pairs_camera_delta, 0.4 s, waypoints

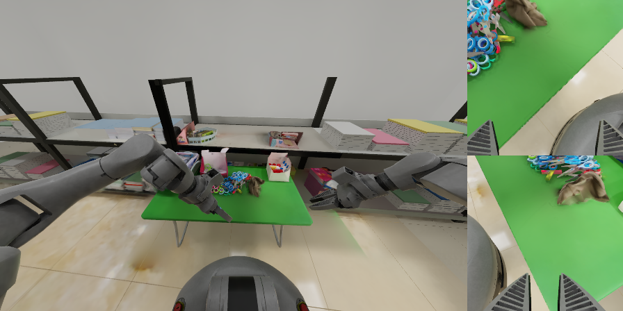R 357 217 586, -49 53 69, 51 -46 73, 33. L -59 232 564, 31 60 73, 69 39 -61, 119. Base. Camera 658, 0 -84 -54

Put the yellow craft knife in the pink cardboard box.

R: position x=+0 y=+0 z=+0 rotation rx=-0.1 ry=+0.0 rz=+0.0 grip=+1 | L: rotation rx=-0.1 ry=+0.0 rz=+0.0 | base forward=+20 left=+4 turn_left=+0.0
